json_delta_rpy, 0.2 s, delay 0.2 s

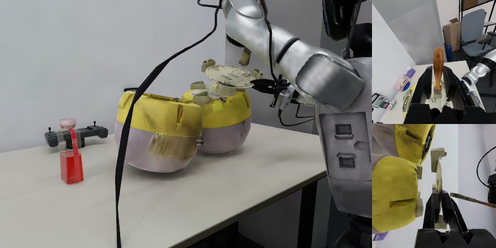R 336 -106 240, 68 72 16, -36 13 92, 4. L 334 -104 433, 20 -96 -21, -95 -14 -29, 18. Camera -239 652 319, 74 -64 -21, -65 -76 0

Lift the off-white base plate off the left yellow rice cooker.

{"right": {"position": {"x": -4.6, "y": -7.1, "z": 1.5}, "rotation": {"roll": 0.0, "pitch": 2.7, "yaw": -0.7}, "grip": 0.00}, "left": {"position": {"x": 0.5, "y": -0.2, "z": 0.0}, "grip": 0.00}}
